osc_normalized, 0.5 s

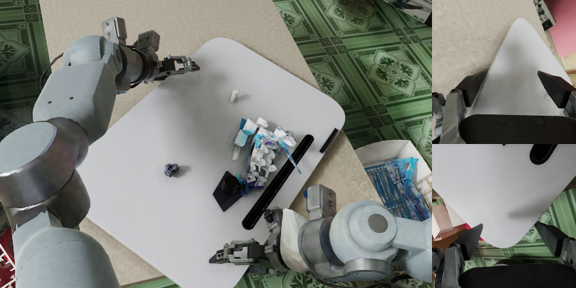R 296 6 38, 19 47 -86, -10 -86 -49, 84. L 769 50 41, 47 -66 -58, -25 -73 64, 84. Camera -2 208 873, 55 -20 -81, -12 -98 16

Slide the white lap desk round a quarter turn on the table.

[-0.065, -0.073, 0.089, 0.000, -0.001, 0.000, -0.64, 0.077, 0.068, 0.084, 0.010, -0.005, 0.027, -0.64]
